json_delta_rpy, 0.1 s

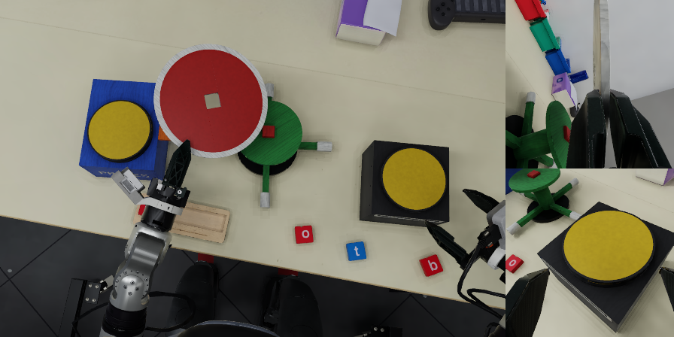R 287 -294 142, 60 66 -45, 70 -70 -11, 84. L 316 136 168, 98 -18 11, -16 -27 95, 6. Camera 134 -1 846, 24 4 -97, 16 -99 0

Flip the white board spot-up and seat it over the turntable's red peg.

{"left": {"position": {"x": -4.5, "y": -9.2, "z": -4.5}, "rotation": {"roll": -2.2, "pitch": 2.3, "yaw": -2.7}, "grip": 0.00}}
